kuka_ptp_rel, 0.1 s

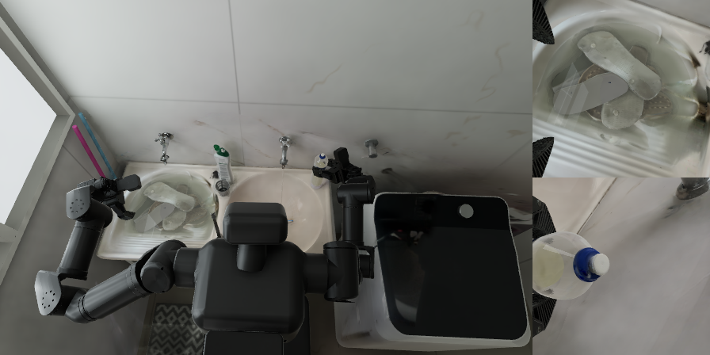R joints -17 -18 -3 -96 11 46 55, 584 -253 129, 63 49 -60, 60 -80 -3, 51. L joints 42 58 48 -121 -11 24 -81, 325 502 203, 25 -13 -96, -92 -33 -20, 95. Camera -196 -38 1363, 49 1 -87, 4 -100 1

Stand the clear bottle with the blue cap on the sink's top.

R: PTP_REL {A1 0.00, A2 -0.04, A3 0.03, A4 0.19, A5 0.06, A6 -0.09, A7 -0.01}
R: GRIP(11.1)
